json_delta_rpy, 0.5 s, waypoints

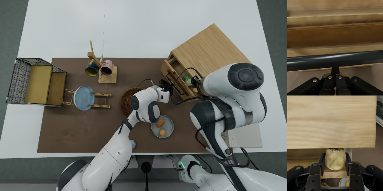R 588 -293 319, 12 -20 -97, -83 -56 1, 38. L 647 -187 196, 41 -70 -58, -86 -50 0, 0. Camera 465 13 868, 16 -1 -99, -1 -100 1

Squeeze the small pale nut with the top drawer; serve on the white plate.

{"right": {"position": {"x": 4.0, "y": -4.0, "z": 0.2}, "rotation": {"roll": 0.2, "pitch": -0.4, "yaw": 0.7}, "grip": 0.00}, "left": {"position": {"x": 16.9, "y": -23.5, "z": -1.6}, "rotation": {"roll": -0.4, "pitch": -0.3, "yaw": 0.3}}}
